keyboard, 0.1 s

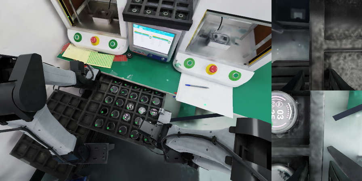R 131 620 74, 14 92 37, 96 -4 -28, 27. L -247 620 321, 16 91 37, 96 -5 -27, 31. Camera 569, 0 91 42, 100 0 0

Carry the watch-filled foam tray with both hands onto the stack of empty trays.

R> x1 L> x1
